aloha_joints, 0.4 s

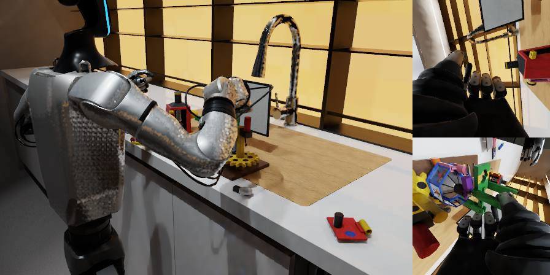R joints -42 -44 18 -16 25 45 21, 352 -28 179, -5 94 -34, -100 -2 9, 17, tips -5 -80 141, -4 -112 141, 3 -82 91, 19 -84 92, 32 -91 85. L joints 12 56 4 -15 -37 -19 23, 318 246 206, 61 -71 34, 69 69 21, 17, tips -2 86 136, -1 119 138, 6 89 85, 19 95 84, 32 100 78. Camera -221 -670 378, 60 73 -33, 77 -64 0
[0.205, 0.984, 0.075, -0.265, -0.650, -0.325, 0.393, 0.21, -0.002, 0.086, 0.136, -0.001, 0.119, 0.138, 0.006, 0.089, 0.085, 0.019, 0.095, 0.084, 0.032, 0.100, 0.078, -0.739, -0.761, 0.313, -0.280, 0.443, 0.788, 0.358, 0.21, -0.005, -0.080, 0.141, -0.004, -0.112, 0.141, 0.003, -0.082, 0.091, 0.019, -0.084, 0.092, 0.032, -0.091, 0.085]

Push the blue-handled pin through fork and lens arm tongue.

[0.205, 0.984, 0.075, -0.265, -0.650, -0.325, 0.393, 0.25, -0.002, 0.086, 0.136, -0.001, 0.119, 0.138, 0.006, 0.089, 0.085, 0.019, 0.095, 0.084, 0.032, 0.100, 0.078, -0.780, -0.746, 0.340, -0.201, 0.419, 0.744, 0.381, 0.00, -0.005, -0.080, 0.141, -0.004, -0.112, 0.141, 0.003, -0.082, 0.091, 0.019, -0.084, 0.092, 0.032, -0.091, 0.085]
